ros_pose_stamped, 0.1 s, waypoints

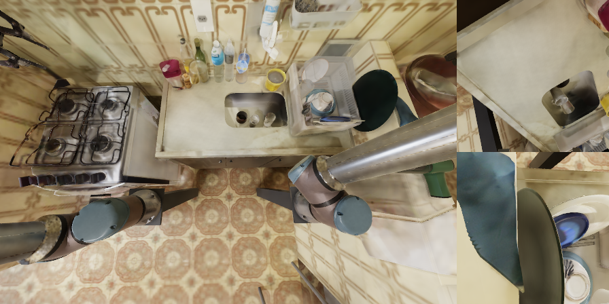R 502 -776 516, 2 28 -96, 4 96 28, 49. L 457 522 568, -5 -74 -67, 86 -38 35, 49. Camera 101 -1 857, 24 -1 -97, -1 -100 1
right_pose: {position: {x: 0.5020, y: -0.7760, z: 0.5161}, orientation: {x: 0.021, y: 0.990, z: 0.139, w: 0.005}}
right_gripper: {position: 0.0487}
left_pose: {position: {x: 0.4570, y: 0.5217, z: 0.5679}, orientation: {x: 0.800, y: 0.440, z: -0.221, w: 0.343}}
left_gripper: {position: 0.0492}

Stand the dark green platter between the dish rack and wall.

right_pose: {position: {x: 0.5011, y: -0.7790, z: 0.5228}, orientation: {x: 0.018, y: 0.990, z: 0.137, w: 0.006}}
right_gripper: {position: 0.0490}
left_pose: {position: {x: 0.4568, y: 0.5215, z: 0.5678}, orientation: {x: 0.802, y: 0.441, z: -0.217, w: 0.339}}
left_gripper: {position: 0.0497}
